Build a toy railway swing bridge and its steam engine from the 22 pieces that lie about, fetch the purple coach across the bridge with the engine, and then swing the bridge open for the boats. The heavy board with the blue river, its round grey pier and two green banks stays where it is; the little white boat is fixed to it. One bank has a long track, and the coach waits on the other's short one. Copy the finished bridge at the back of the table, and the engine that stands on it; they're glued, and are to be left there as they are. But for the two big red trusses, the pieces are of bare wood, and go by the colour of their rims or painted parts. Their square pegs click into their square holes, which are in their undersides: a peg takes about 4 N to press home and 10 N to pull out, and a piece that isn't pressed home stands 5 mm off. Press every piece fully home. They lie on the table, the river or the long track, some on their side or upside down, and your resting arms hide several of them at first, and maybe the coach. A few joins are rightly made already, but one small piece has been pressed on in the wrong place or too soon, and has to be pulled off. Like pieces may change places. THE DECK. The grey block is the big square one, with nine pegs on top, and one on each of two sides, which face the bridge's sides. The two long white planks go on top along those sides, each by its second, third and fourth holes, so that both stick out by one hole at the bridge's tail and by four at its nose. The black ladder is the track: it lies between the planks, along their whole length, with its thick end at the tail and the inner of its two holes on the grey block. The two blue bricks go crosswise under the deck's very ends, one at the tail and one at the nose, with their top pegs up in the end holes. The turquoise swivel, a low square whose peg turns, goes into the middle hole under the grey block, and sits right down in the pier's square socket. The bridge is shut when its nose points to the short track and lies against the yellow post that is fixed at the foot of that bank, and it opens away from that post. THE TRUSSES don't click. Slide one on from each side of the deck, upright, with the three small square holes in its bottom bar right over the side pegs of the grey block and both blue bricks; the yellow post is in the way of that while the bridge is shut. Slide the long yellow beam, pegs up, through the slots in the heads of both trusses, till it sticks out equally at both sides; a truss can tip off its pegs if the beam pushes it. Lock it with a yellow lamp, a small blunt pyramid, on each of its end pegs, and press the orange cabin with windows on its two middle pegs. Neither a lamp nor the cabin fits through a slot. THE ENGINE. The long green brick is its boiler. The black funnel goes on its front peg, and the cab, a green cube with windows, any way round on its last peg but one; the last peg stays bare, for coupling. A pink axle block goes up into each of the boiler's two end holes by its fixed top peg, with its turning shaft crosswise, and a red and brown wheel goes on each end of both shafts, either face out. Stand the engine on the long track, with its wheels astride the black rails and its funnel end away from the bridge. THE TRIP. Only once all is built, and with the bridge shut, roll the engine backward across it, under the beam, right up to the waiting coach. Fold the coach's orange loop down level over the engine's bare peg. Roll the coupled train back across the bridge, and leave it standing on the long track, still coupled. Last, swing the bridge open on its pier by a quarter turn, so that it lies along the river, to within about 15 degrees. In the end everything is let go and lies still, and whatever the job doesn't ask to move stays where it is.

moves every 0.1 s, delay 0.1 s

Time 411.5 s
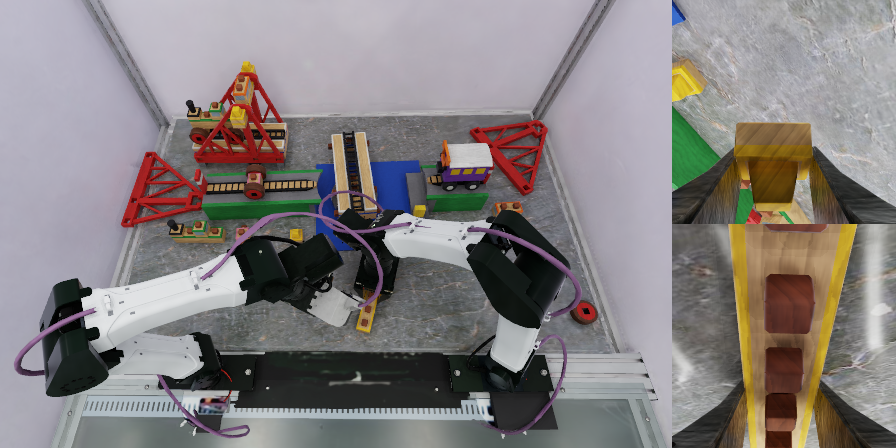C561 R518710320499600501596501472031 L478682321516595528459532415031

R500499502 L477494513499472490490
R500499502 L478493513499472489490
R500499502 L479493514499472489490
R500499502 L479493514499472489490
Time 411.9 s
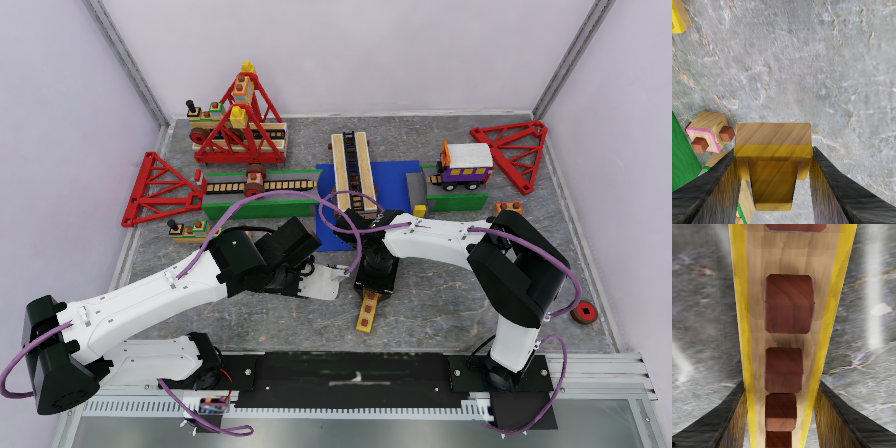C561 R518710320499600501596501472031 L470679325517593533487535407031

R500499502 L479493514499473490490
R500499502 L479493514500473489490
R500499502 L479492514500473489490
R500499502 L480492515501473488490
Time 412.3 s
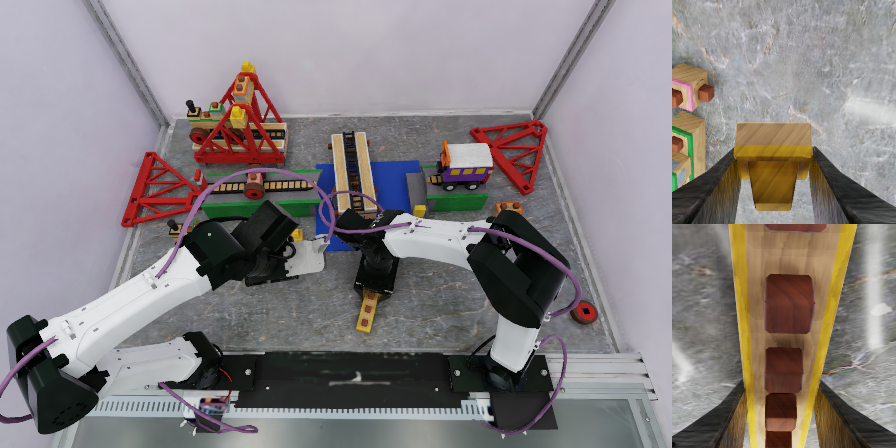C561 R518710320499600501596501472031 L462677329516591537516535408031

R500499502 L480492515501473488490
R499484501500499500490 L481491516501474488490
R498469501500496500490 L481491516502474488490
R497468502500496501490 L488492514502481491490
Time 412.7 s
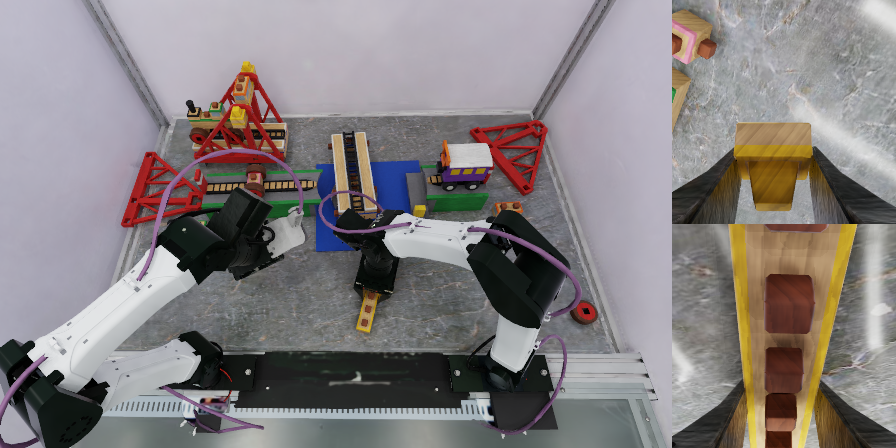C561 R518710319500600500596500472031 L454675332514590542544532416031

R493466505502488502490 L489490515503481490490
R491469506502481503490 L487489517503480489490
R490470507502475502490 L482486520504476487490
R488472508502471503490 L480483522506474487490
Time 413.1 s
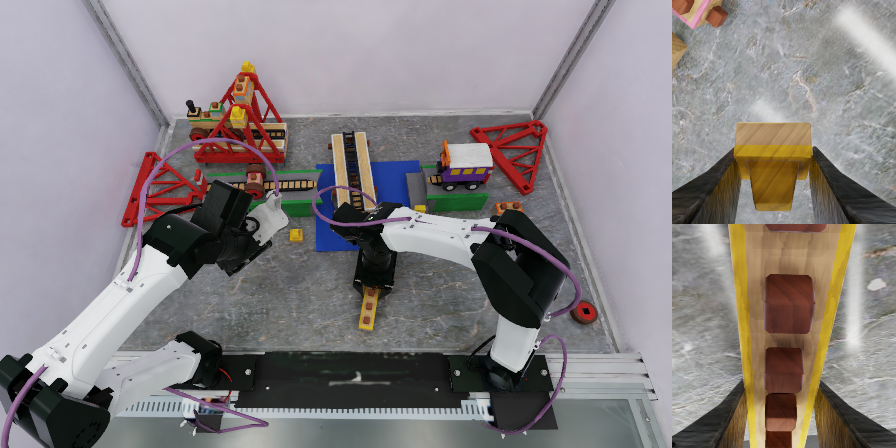C561 R517704320500600500598499482031 L448674333512589544562528427031

R490478507501470501490 L482481523508475486490
R493483506500469500490 L483479525509475486490
R493486506500469499490 L483476528510474485490
R492485507501468500490 L483475530511474485490
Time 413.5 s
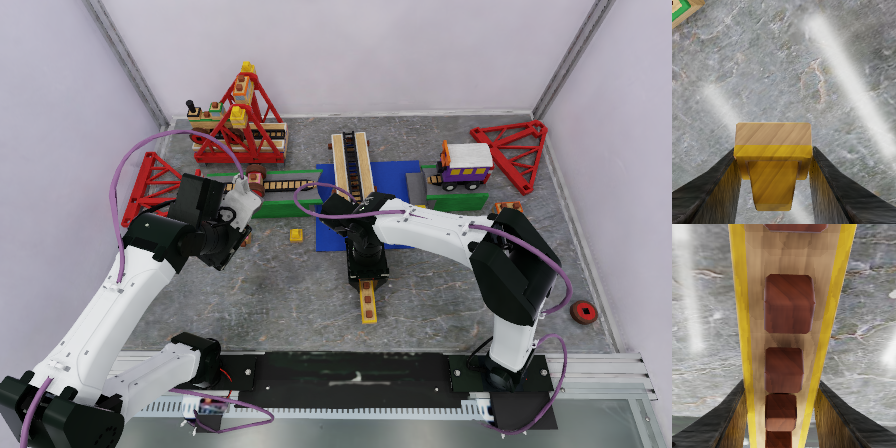C561 R514700322499600500600501509031 L439673335507588547582522447031

R491485507501468501490 L482474532512475486490
R491486507501468501490 L481475532513475486490
R491488508501468501490 L480474533513475486490
R490489508501468501490 L479474534514475487490
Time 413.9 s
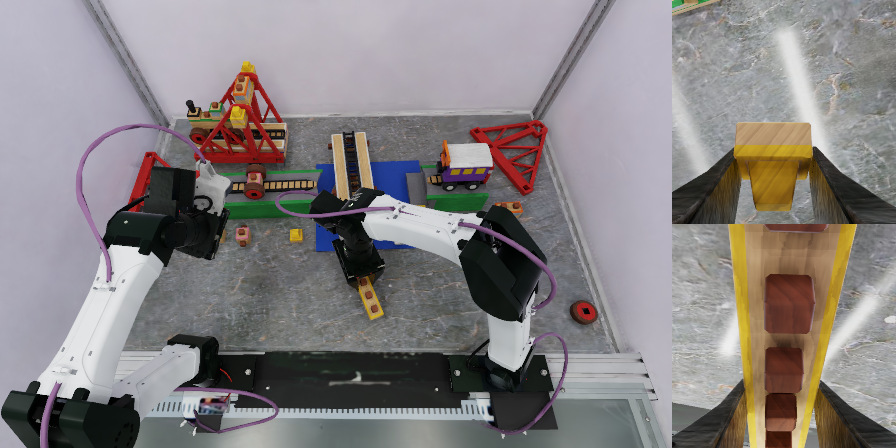C561 R513698324500600500593500537031 L432670338503585552595514472031

R490490508501468501490 L478473534514475487490
R490491509501468501490 L477474535514475487490
R490492509501468501490 L484478531513482490490
R490493509501468501490 L491481527511489494490
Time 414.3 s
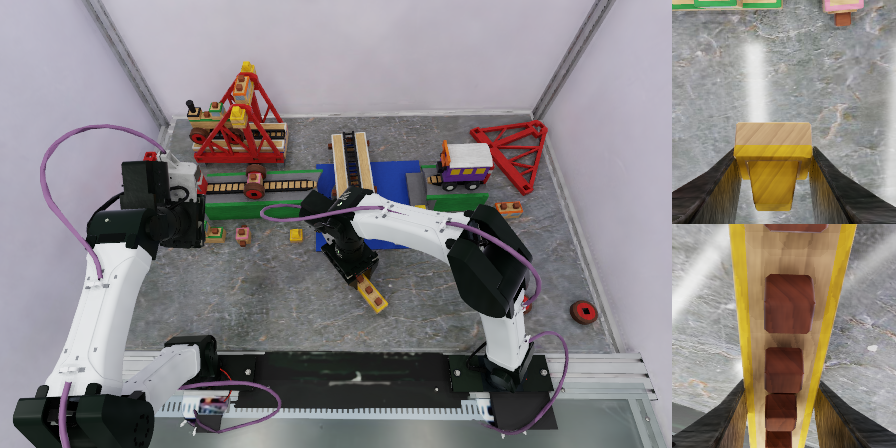C561 R511698325500600500579500562031 L425667342498582557600504498031

R489495509501468502490 L498483523510496497490
R488495510501468502490 L498484521509498499490
R488497510501468502490 L498484521509499499490
R487497511501468502490 L498484521508499500490
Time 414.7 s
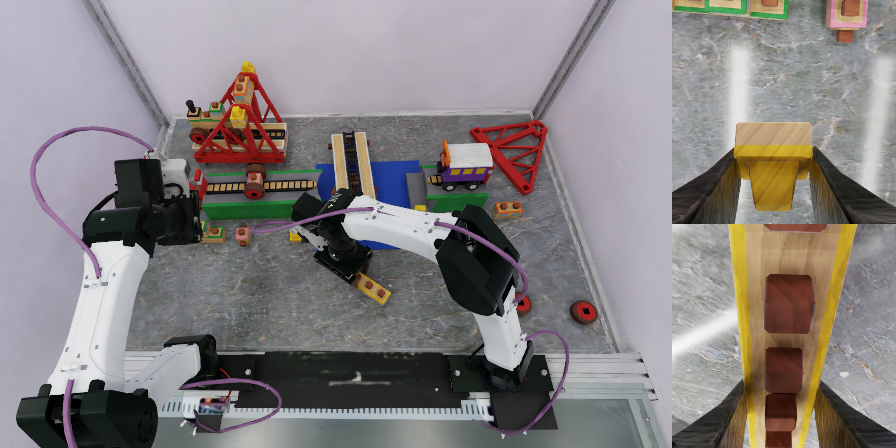C561 R509700327501600499558500582031 L424666343497581559600501504031

R487500510501468502490 L498485519508499500490
R486501510501468503490 L497489515506499500490
R488498509501477503490 L498495508504500500490
R488499508502484504490 L498498503
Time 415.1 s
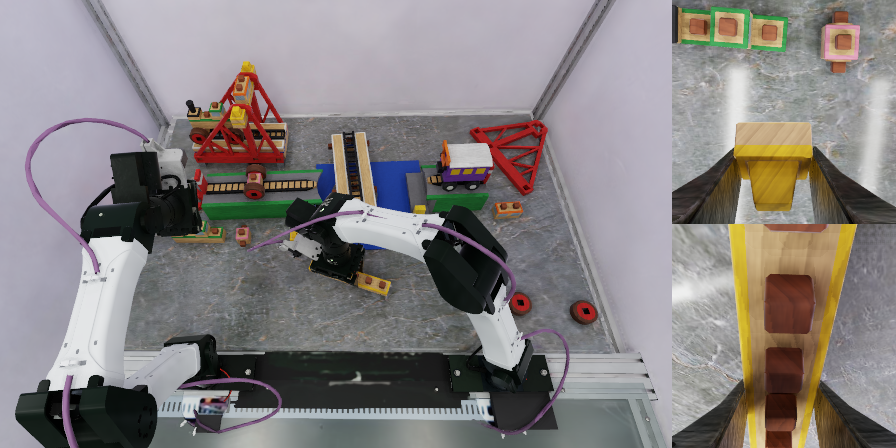C561 R508703328503600497533501595031 L424663348497577564600500504031

R488499508502490505490
R488500507502493505490
R489502506502495504490
R491505504501496503490
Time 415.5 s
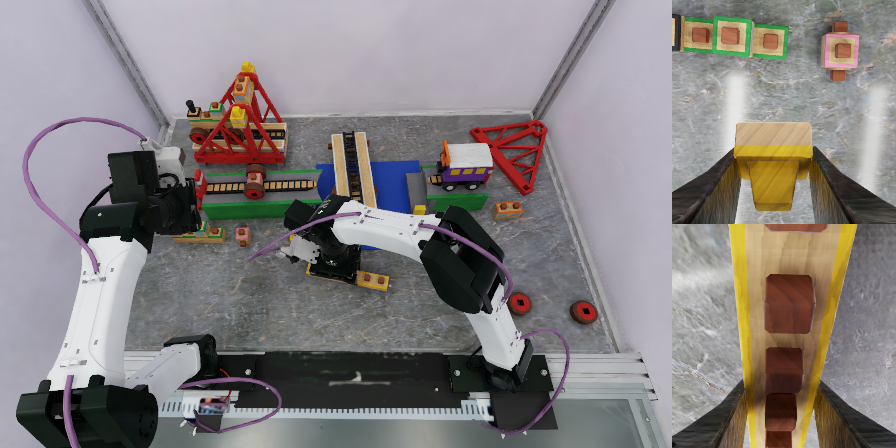C561 R507704329502600498523501597031 L424662348497576565600500505031

R493506503501496502490
R494505502501496502490
R494502501501497502490
R494499502501498502490
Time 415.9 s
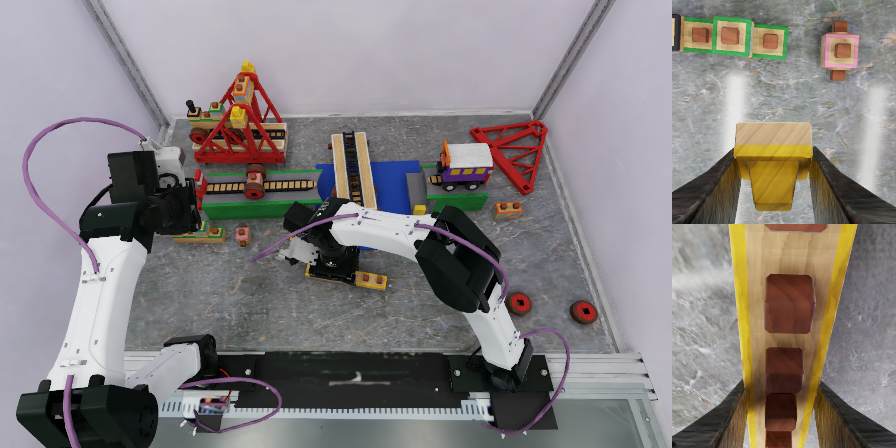C561 R507707330502600498521501598031 L424662348497576565600500505031

R494497502501498502490
R495497502
R495497502
R495497502
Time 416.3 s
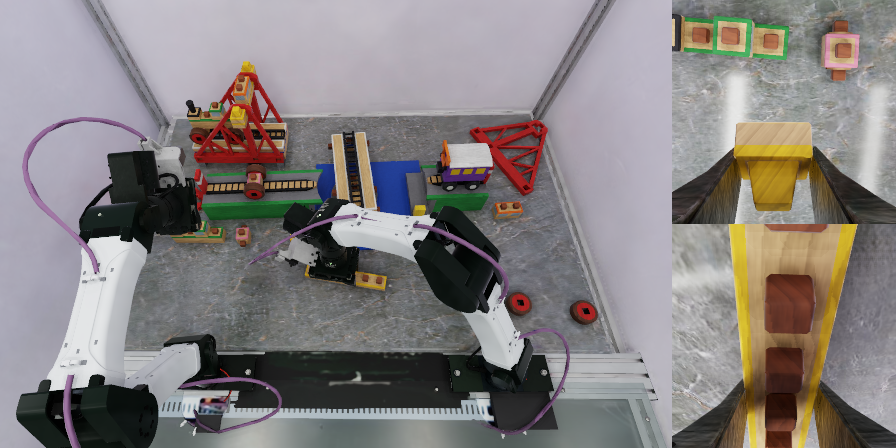C561 R506707330501600499520501598031 L424662348497576565600500504031

R496497502
R496497502
R497497502
R497497501
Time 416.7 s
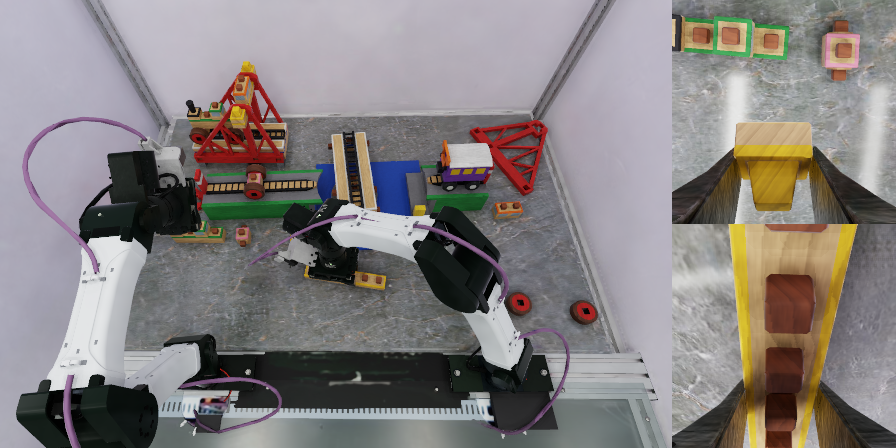C561 R506707330501600499519501598031 L424662348497576565600500504031

R497497501
R497497501
R497497501
R499498500
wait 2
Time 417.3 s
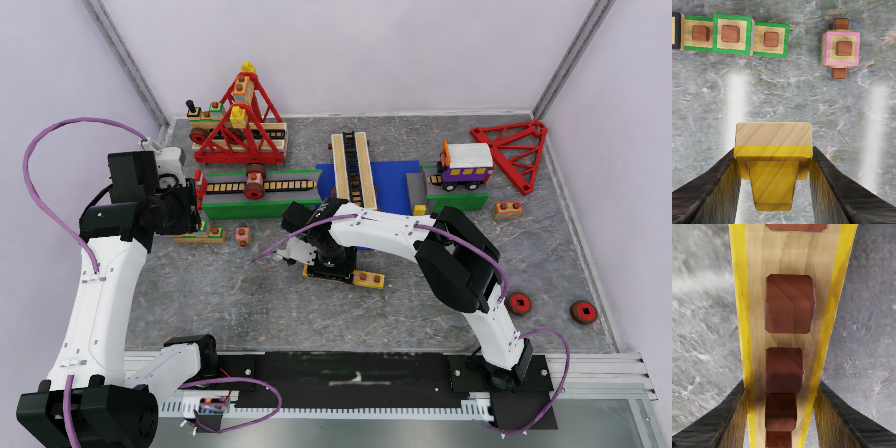C561 R505706331500600500518500598031 L424662348497576565600500504031

hold
R501503500499501501490
R501506501
R502508501498501501490
R503510501
R505512500497501499490
R506513499497500499490
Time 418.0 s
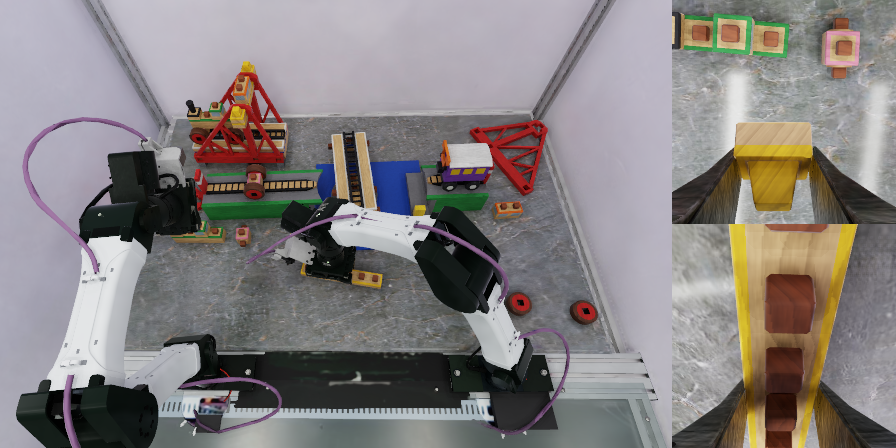C561 R504706331498600500518500598031 L424662348497576564600500504031

R506515498497500498490
R507514498497500498490
R508513498497501498490
R508511497497501498490
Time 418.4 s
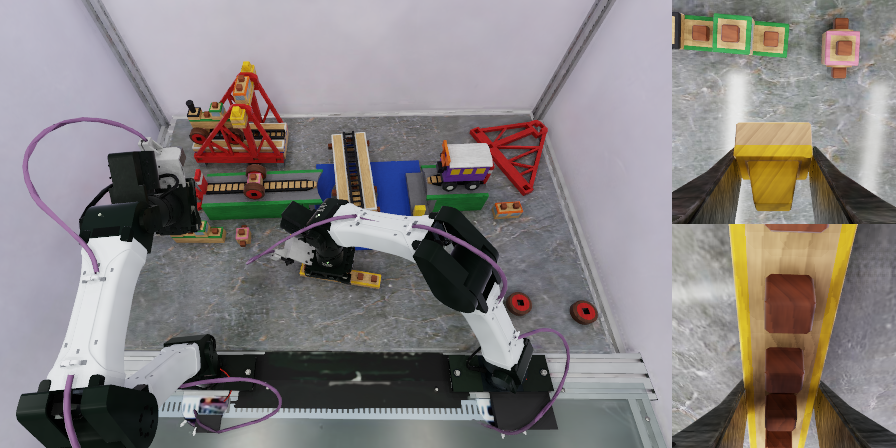C561 R503708331497600500518500598031 L424662348497576564600500504031

R508510497497501498490
R508510498497501498490
R508509498497501498490
R508508498498501498490
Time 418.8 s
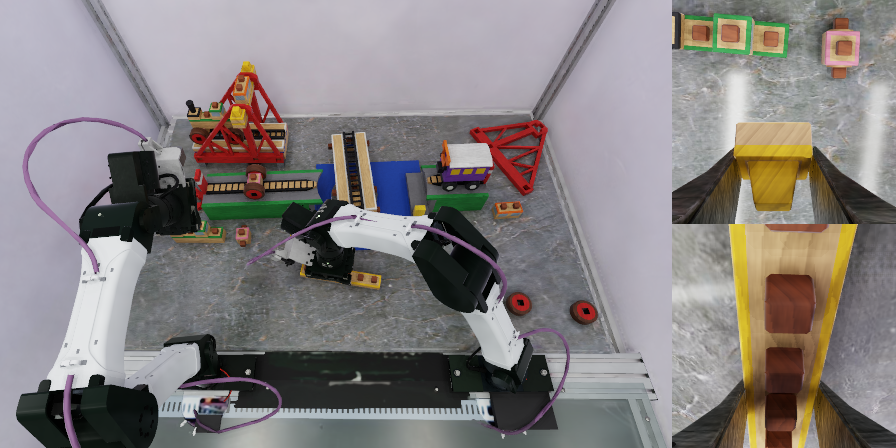C561 R504708331497600499518501598031 L424662348497576564600500504031

R505506500
R503503500
hold
hold
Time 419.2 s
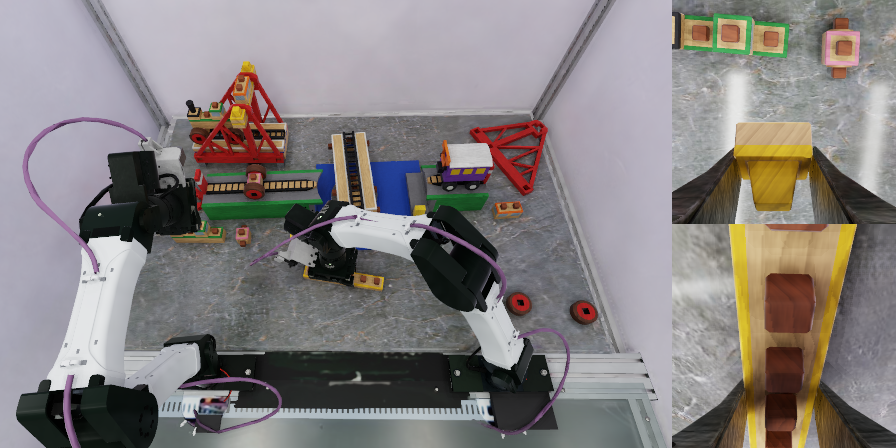C561 R505710330499600498519502598031 L424662348497576564600500504031

R500500500500500500508
R499498501
R499498500500500500524
R499498501500500500524
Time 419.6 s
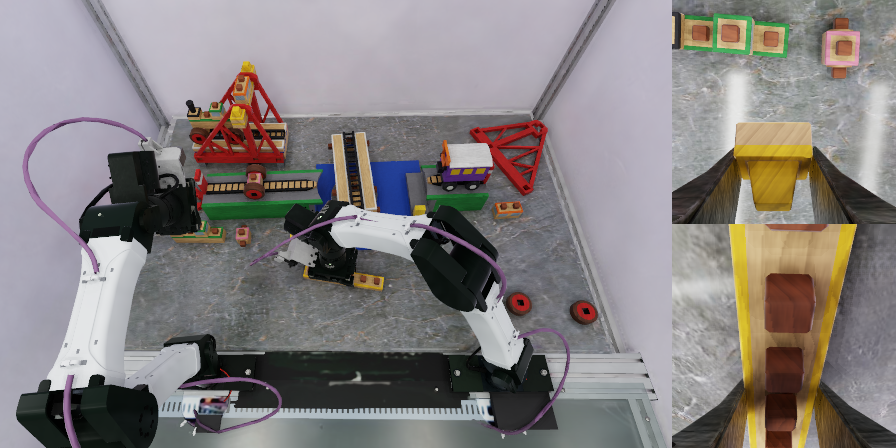C561 R505710330499600498519502598034 L424662348497576564600500504031

R499498501500500500518
R499498501
hold
R499498501
